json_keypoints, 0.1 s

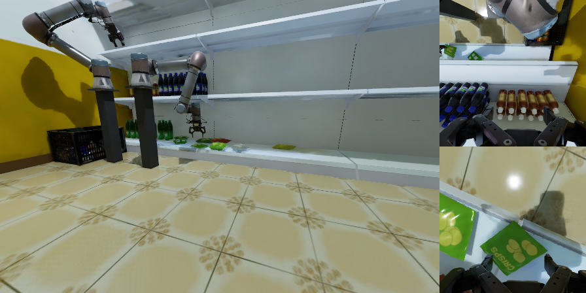R 329 -487 -870, 20 7 -98, -40 92 -1, 87. L 262 271 -36, 47 1 -88, 0 100 1, 88. Camera -991 -1208 -608, 91 35 -23, 36 -93 0
{"right": {"points": [304.5, -495.2, -752.3, 349.8, -535.9, -868.8, 307.4, -437.4, -870.3]}, "left": {"points": [205.7, 269.2, 70.1, 261.5, 324.6, -35.3, 261.8, 217.0, -36.8]}}

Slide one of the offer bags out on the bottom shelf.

{"right": {"points": [329.5, -486.3, -759.6, 374.0, -526.3, -876.6, 328.4, -429.3, -878.0]}}
